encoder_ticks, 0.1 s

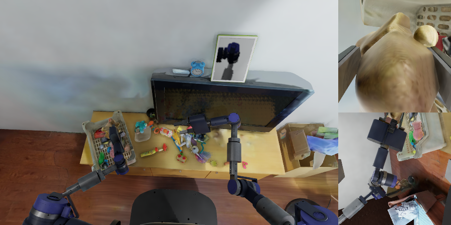R joints 132 -99 -61 -62 47 101 11, 522 -7 359, -8 93 -36, -10 -37 -92, 90. L joints 77 71 -46 -88 35 76 -2, 574 414 179, 78 32 -54, -48 -24 -84, 57. Camera 56 34 1436, 47 2 -88, 4 -100 0
3545,923,1348,1339,2580,3201,2170,90,2928,2857,1521,1051,2444,2913,2026,57

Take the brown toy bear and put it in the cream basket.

3543,919,1347,1342,2580,3200,2168,90,2932,2869,1545,1156,2475,2843,1947,50
